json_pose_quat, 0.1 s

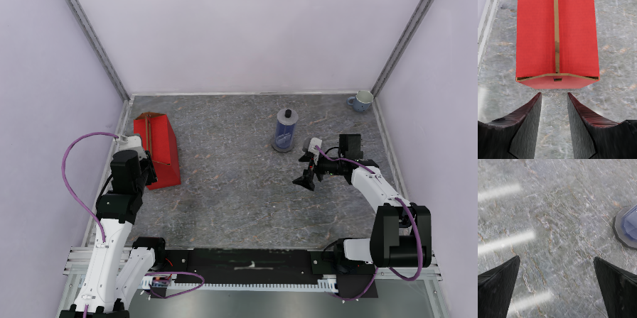R 283 -171 126, 28 86 -43, 95 -32 -1, 86. L 247 325 213, 83 18 -52, 20 -98 -2, 28. Camera -153 -5 970, 50 4 -87, 2 -100 -4
{"right": {"position": [0.283, -0.171, 0.126], "rotation": [0.316, -0.688, -0.492, -0.430], "gripper": 0.086}, "left": {"position": [0.247, 0.325, 0.213], "rotation": [0.056, -0.869, -0.084, -0.485], "gripper": 0.028}}

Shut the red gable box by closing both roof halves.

{"left": {"position": [0.251, 0.325, 0.217], "rotation": [0.055, -0.863, -0.094, -0.493]}}
